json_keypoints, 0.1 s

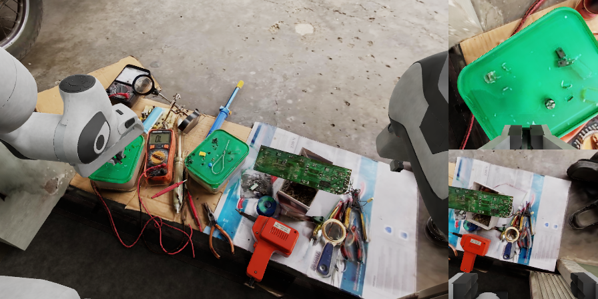R 323 -399 370, -1 3 -100, -3 -100 -3, 78. L 410 261 108, -1 1 -100, 85 -52 -1, 6. Camera 6 -100 840, 54 8 -83, 15 -99 0
{"right": {"points": [324.3, -402.4, 490.3, 324.8, -350.3, 371.6, 322.0, -448.3, 369.1]}, "left": {"points": [411.2, 259.7, 228.2, 421.3, 254.1, 108.0, 398.8, 267.9, 108.4]}}

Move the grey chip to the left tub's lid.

{"left": {"points": [409.2, 272.8, 219.8, 419.6, 267.8, 99.8, 398.7, 277.5, 99.8]}}
